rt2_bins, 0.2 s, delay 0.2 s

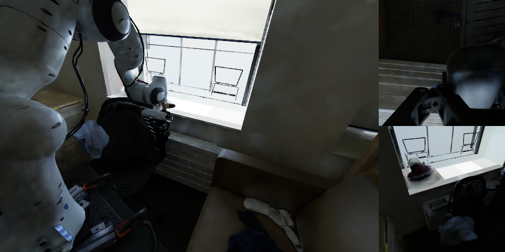R 581 219 -25, -2 -1 -100, -36 93 0, 51. Camera 26 -420 498, 70 52 -48, 63 -78 7

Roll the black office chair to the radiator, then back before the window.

0 112 139 130 128 128 121 227
